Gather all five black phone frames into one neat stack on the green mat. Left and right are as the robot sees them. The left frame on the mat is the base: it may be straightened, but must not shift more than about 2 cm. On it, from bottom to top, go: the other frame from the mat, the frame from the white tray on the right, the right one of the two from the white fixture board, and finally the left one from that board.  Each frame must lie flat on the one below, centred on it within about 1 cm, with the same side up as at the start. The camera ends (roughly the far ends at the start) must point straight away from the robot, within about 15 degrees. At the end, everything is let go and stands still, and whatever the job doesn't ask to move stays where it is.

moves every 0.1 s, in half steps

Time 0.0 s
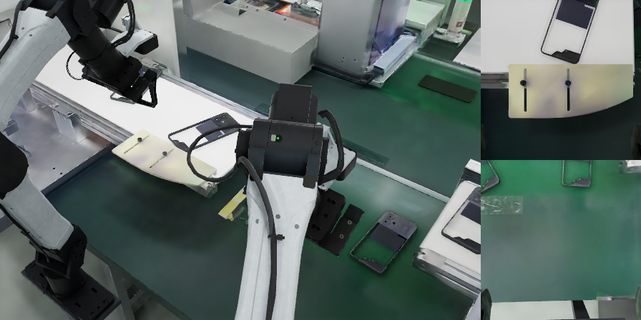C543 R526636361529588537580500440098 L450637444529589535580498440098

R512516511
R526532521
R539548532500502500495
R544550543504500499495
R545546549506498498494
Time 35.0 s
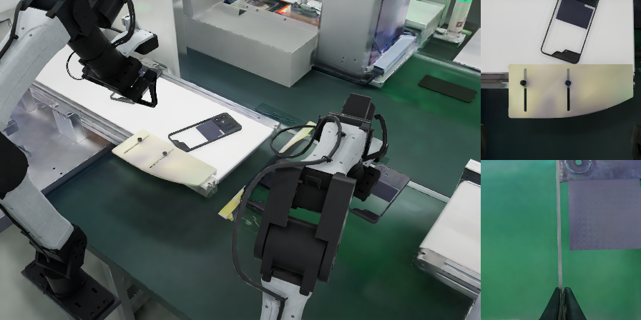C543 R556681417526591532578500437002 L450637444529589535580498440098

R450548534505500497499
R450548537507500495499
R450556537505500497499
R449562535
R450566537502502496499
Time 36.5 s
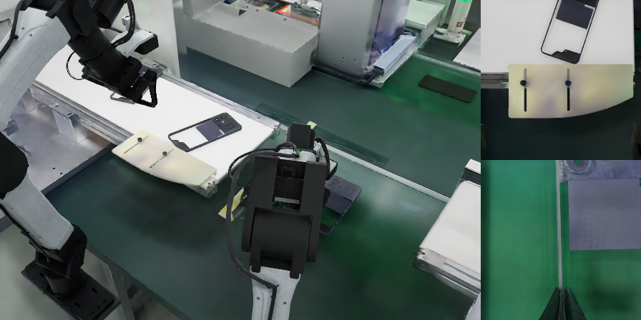C543 R538701426526589539581502441002 L450637444529589535580498440098

R498550501493502497498
R498552501493502497498
R497548499493502497499
R497540499493502497499
R497534499494502499499
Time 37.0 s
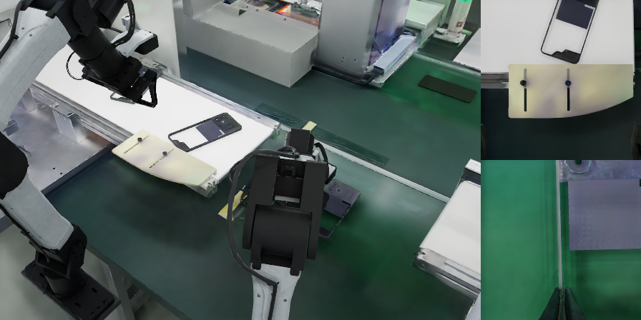C543 R538704427526589539581502441002 L450637444529589535580498440098

R497532499494502499498
R499532498493502500498
R498534497492502498498
R498528497493502500498
R497514499
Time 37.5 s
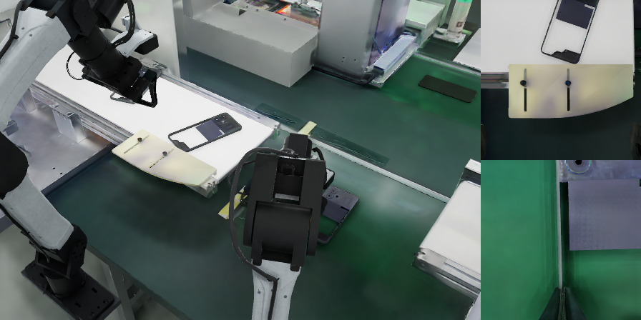C543 R537708426526590536581500441002 L450637444529589535580498440098

hold
R502496503
R502496503
R502496503
R501496502
R501496502
R501496502
R501496502
hold
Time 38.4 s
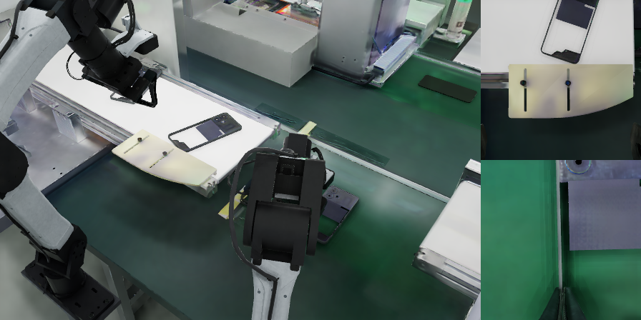C543 R537708426526590536580500440002 L450637444529589535580498440098

hold
hold
hold
R500500500500500500528
R500500500500500500528
R500500500500500500520
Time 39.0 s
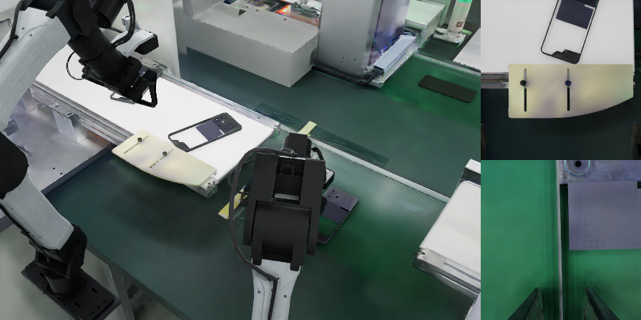C543 R537708426526590536580500440029 L450637444529589535580498440098

hold
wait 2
R500476500
R500452500
R517438489
R534432475
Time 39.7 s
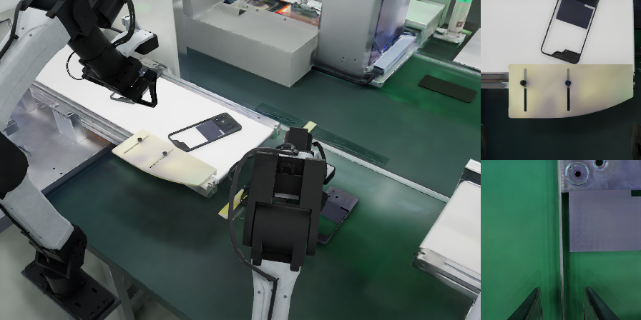C543 R538705426526590534580499440029 L450637444529589535580498440098

R549446459
R562460453504496499500
R560484447502494499500
R549502447500492500500
R529502468501490502500
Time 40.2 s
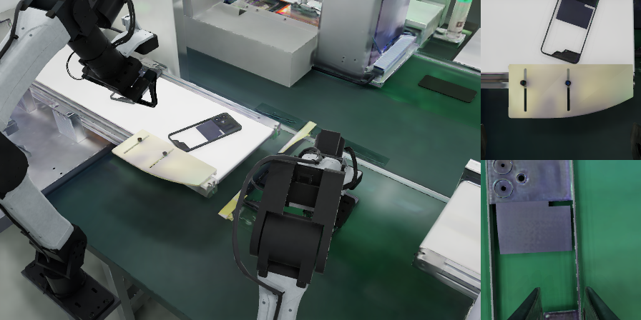C543 R550701417528590533579498439029 L450637444529589535580498440098

R514508485506490501500
R502512496508492502500
R498518497508492502500
R499518498506494501500
R503512501506496501500
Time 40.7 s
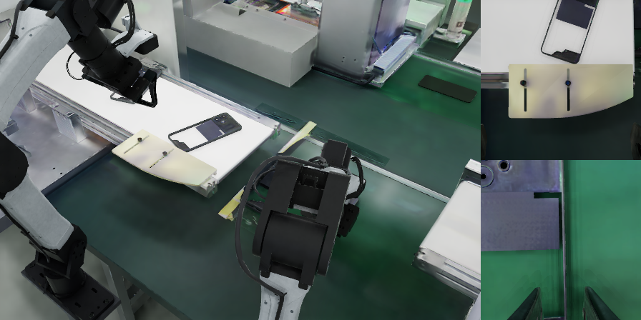C543 R552704416527590535581498441029 L450637444529589535580498440098

R501514502506496501500
R499522496
R497528492
R497532492
R497532495
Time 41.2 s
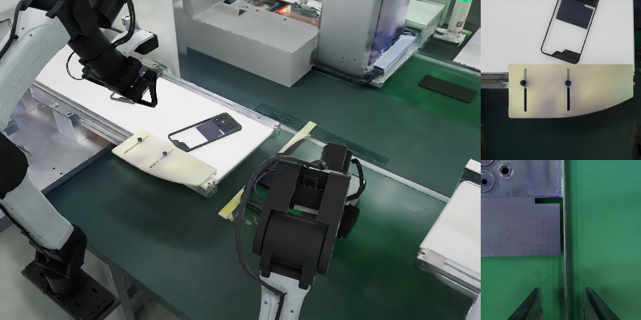C543 R552705417528589537581499441029 L450637444529589535580498440098

R497528495
R497524492
R497518492
R496518491
R496518491
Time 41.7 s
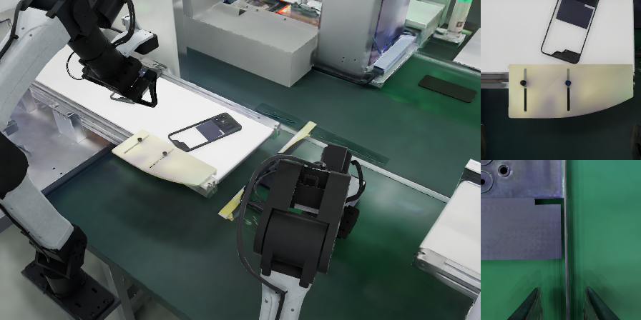C543 R552706417528588537581499441029 L450637444529589535580498440098

R495520489
R496516491
R497510495
hold
hold
